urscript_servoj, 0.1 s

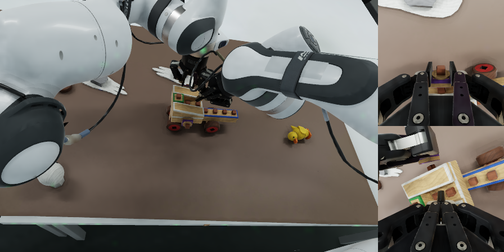R joints 16 -10 11 -142 43 151 19, 467 -124 143, 21 45 -87, -38 -78 -50, 0. L joints -49 41 2 -69 0 110 -32, 552 -98 91, 1 0 -100, -20 -98 0, 31. Camera 8 11 714, 52 -15 -84, -2 -99 16
servoj([0.2840, -0.1804, 0.1857, -2.4769, 0.7457, 2.6297, 0.3402]) # right
rq_move(255) # right
servoj([-0.8502, 0.7157, 0.0415, -1.2016, -0.0086, 1.9252, -0.5546]) # left
rq_move(166) # left

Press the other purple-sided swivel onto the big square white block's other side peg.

servoj([0.2839, -0.1871, 0.1864, -2.4829, 0.7452, 2.6300, 0.3427]) # right
rq_move(255) # left
